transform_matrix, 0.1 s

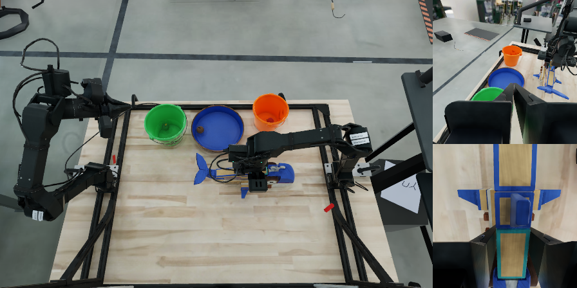R 16 -123 109, 0 1 -100, 100 -1 0, 31. L 147 289 366, 31 -85 -42, -94 -35 1, 0. Camera -297 9 1021, 43 1 -90, -1 -100 -2
right matrix: 0.006 1.000 0.000 0.016 1.000 -0.006 0.011 -0.123 0.011 0.000 -1.000 0.109; gripper: 0.031
left matrix: 0.159 -0.936 0.314 0.147 -0.391 -0.351 -0.851 0.289 0.906 0.012 -0.422 0.366; gripper: 0.000

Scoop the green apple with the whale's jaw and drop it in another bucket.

right matrix: 0.007 1.000 -0.004 0.016 1.000 -0.007 0.007 -0.123 0.007 -0.004 -1.000 0.105; gripper: 0.016
left matrix: 0.159 -0.937 0.312 0.147 -0.391 -0.350 -0.851 0.289 0.907 0.013 -0.422 0.366
